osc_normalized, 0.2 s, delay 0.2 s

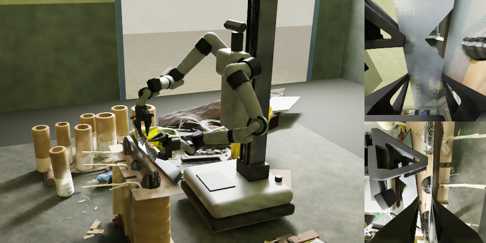R 496 96 154, 0 34 -94, 100 1 0, 26. L 486 173 117, 100 1 0, 0 1 -100, 70. Camera 905 1766 843, -32 -88 -34, -94 34 0

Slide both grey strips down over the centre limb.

[-0.001, -0.005, -0.002, 0.000, -0.003, -0.014, 0.43, -0.001, 0.004, 0.007, 0.000, 0.000, 0.000, -0.33]
